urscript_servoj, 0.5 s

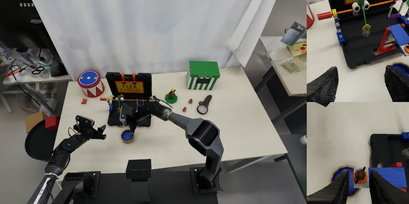R joints 41 108 -79 36 39 -62, 273 94 171, 9 62 -78, 99 -9 4, 25. L joints 1 49 -23 -44 25 55, 245 233 194, 71 -29 -64, -37 -93 0, 60. Camera -112 -33 950, 54 -3 -84, -5 -100 0
servoj([0.7106, 1.8790, -1.3756, 0.6281, 0.6881, -1.0906]) # right
rq_move(190) # right
servoj([0.0120, 0.8614, -0.3971, -0.7735, 0.4400, 0.9663]) # left
rq_move(101) # left

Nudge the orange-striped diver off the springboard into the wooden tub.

servoj([0.6871, 1.8212, -1.3543, 0.5999, 0.7295, -1.0618]) # right
rq_move(187) # right
rq_move(98) # left
